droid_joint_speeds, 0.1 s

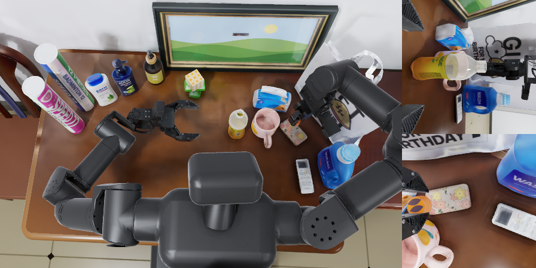R joints -102 -57 112 -95 60 -72 26, 394 -297 126, 1 -1 -100, -49 87 -1, 32. L joints -11 48 -34 -103 30 0 -52, 371 49 142, 9 -96 -26, -100 -9 0, 102. Camera -47 36 1352, 29 1 -96, 4 -100 0

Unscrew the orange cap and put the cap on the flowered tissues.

[0.48, 0.12, 0.07, 0.21, 0.67, 0.45, -0.48, 0.86, -0.01, -0.03, -0.01, 0.00, -0.01, 0.01, 0.00, 0.06]
